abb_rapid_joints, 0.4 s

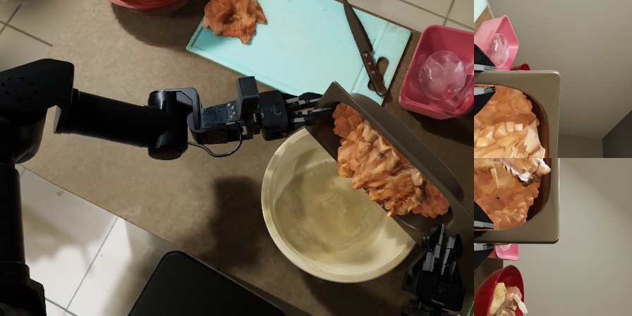R joints -30 -85 79 -128 -52 -35 -45, 435 -278 219, 99 16 0, 16 -99 -4, 16. L joints 103 135 67 -98 78 -32 6, 547 17 218, 64 -77 1, -77 -63 7, 17. Camera 224 25 902, 22 12 -97, 49 -87 0
T_ROB_R: MoveAbsJ [-30.0,-85.3,78.7,-128.1,-52.3,-35.5,-45.1], vmax, fine, tool0;
T_ROB_R: g_MoveTo 16.2;
T_ROB_L: MoveAbsJ [103.3,134.5,67.1,-98.1,77.7,-31.6,6.1], vmax, fine, tool0;
T_ROB_L: g_MoveTo 16.9;

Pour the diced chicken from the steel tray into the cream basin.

T_ROB_R: MoveAbsJ [-28.5,-81.5,79.4,-122.4,-42.1,-39.4,-49.3], vmax, fine, tool0;
T_ROB_R: g_MoveTo 0.0;
T_ROB_L: MoveAbsJ [108.0,137.1,67.4,-92.3,71.2,-40.3,6.9], vmax, fine, tool0;
T_ROB_L: g_MoveTo 0.0;
